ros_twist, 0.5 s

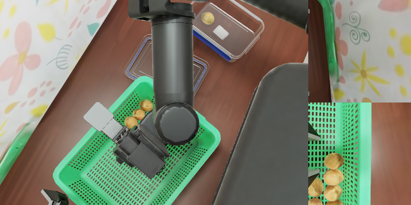R 264 11 60, 25 -6 -97, -23 -97 0, 47. L 362 228 222, 81 -12 -57, -14 -99 0, 107. Camera 176 39 840, 10 -19 -98, -89 -45 0

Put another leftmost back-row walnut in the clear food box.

right_twist: {linear: {x: 0.030, y: -0.010, z: -0.018}, angular: {x: 0.00, y: 0.00, z: 0.00}}
right_gripper: {position: 0.047}
left_twist: {linear: {x: 0.000, y: 0.000, z: 0.000}, angular: {x: 0.00, y: 0.00, z: 0.00}}
left_gripper: {position: 0.107}
